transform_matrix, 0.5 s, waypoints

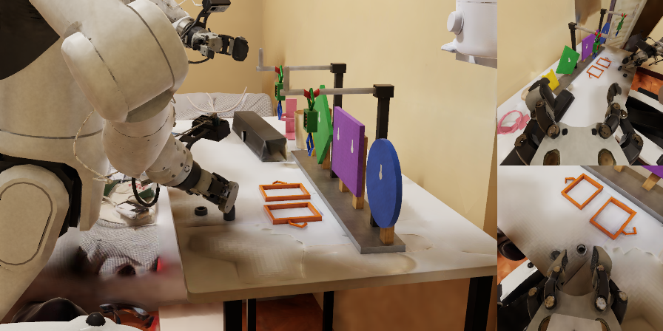R 276 -31 51, 57 58 -58, 71 -70 0, 45. L 323 399 273, 61 -76 -23, -78 -63 2, 99. Camera 215 -1115 445, 10 95 -29, 99 -10 0
right matrix: 0.407 0.711 0.573 0.276 0.409 -0.703 0.582 -0.031 0.817 -0.003 -0.577 0.051; gripper: 0.045
left matrix: 0.156 -0.778 0.609 0.323 -0.167 -0.628 -0.760 0.399 0.974 0.017 -0.227 0.273; gripper: 0.099

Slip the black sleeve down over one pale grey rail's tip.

right matrix: 0.403 0.717 0.569 0.283 0.410 -0.697 0.588 -0.025 0.819 -0.004 -0.574 0.023; gripper: 0.046
left matrix: 0.155 -0.778 0.609 0.323 -0.166 -0.629 -0.760 0.399 0.974 0.016 -0.227 0.273; gripper: 0.100
